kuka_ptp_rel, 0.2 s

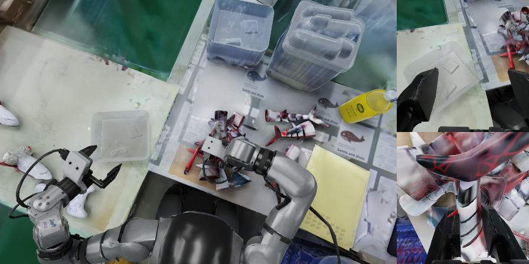R joints -107 -40 84 -6 99 80 -1, 242 -56 81, 4 0 -100, 97 -24 4, 23. L joints 39 66 106 -36 -63 86 -59, 161 276 231, 74 -34 -58, -38 -92 4, 80. Camera 149 39 858, 20 2 -98, 19 -98 2

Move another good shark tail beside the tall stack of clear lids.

R: PTP_REL {A1 -10.29, A2 -2.25, A3 2.72, A4 0.10, A5 0.08, A6 1.13, A7 9.23}
R: GRIP(0.0)
